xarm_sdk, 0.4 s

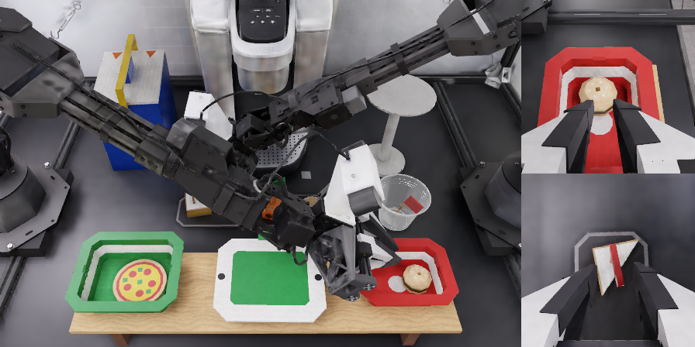R 18 104 91, 4 67 -74, 100 -2 4, 25. L -186 -161 172, 0 -87 -50, -100 0 1, 14. Camera -497 0 668, 68 1 -74, 0 -100 -1
right.set_servo_cartesian([18.1, 104.3, 91.4, 177.2, -42.1, 90.7])
right.set_gripper_position(353)
left.set_servo_cartesian([-185.8, -160.7, 172.4, 179.3, -60.1, -89.3])
left.set_gripper_position(195)

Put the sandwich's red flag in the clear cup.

right.set_servo_cartesian([17.1, 113.7, 109.1, 178.4, -44.9, 89.5])
right.set_gripper_position(368)
left.set_servo_cartesian([-186.0, -160.7, 172.4, 179.3, -60.1, -89.4])
left.set_gripper_position(190)
